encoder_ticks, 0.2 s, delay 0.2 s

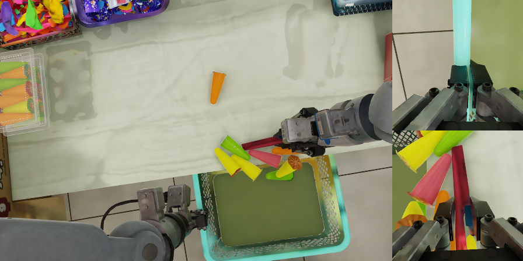R joints -6 25 -63 104 29 -15 -38, 348 -138 233, 2 55 -83, 100 -3 0, 18. L joints -16 -58 113 -117 -143 -18 -28, 221 45 151, 7 -32 -94, -2 -95 32, 3. Camera 293 -54 1090, 12 9 -99, -17 -98 -11
1982,2338,1327,3228,2382,1872,1615,18,1871,1393,3334,722,425,1846,1732,3

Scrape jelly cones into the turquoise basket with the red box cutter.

1932,2277,1324,3323,2363,1861,1668,0,1871,1393,3334,722,425,1847,1731,0
